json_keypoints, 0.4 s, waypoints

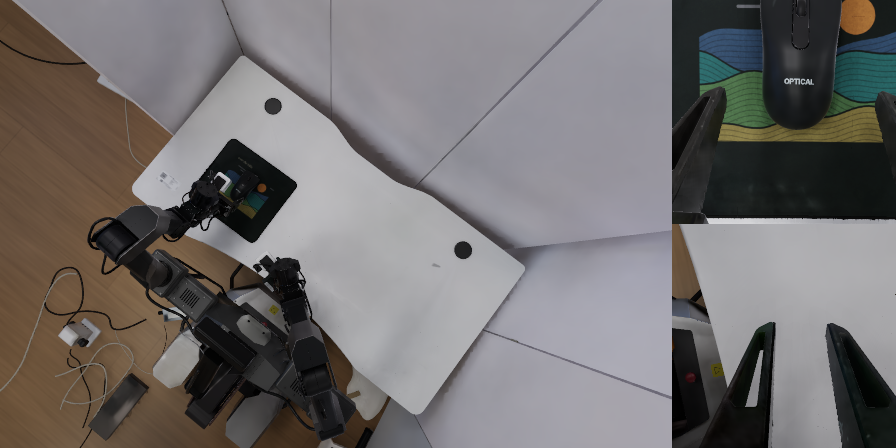R 236 76 91, 12 61 -79, 98 -19 0, 26. L 320 323 90, 61 2 -79, 2 -100 0, 75. Camera 345 -74 1369, 8 6 -99, 63 -78 0
{"right": {"points": [222.1, 3.1, 185.9, 213.5, 80.1, 91.4, 258.3, 71.3, 91.2]}, "left": {"points": [246.5, 321.0, 185.3, 321.1, 275.6, 90.3, 318.8, 370.5, 90.5]}}

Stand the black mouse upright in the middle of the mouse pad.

{"right": {"points": [222.4, 3.1, 186.0, 213.4, 80.0, 91.5, 258.6, 71.3, 91.3]}, "left": {"points": [246.1, 321.0, 186.8, 322.6, 275.1, 93.4, 320.1, 370.6, 93.3]}}
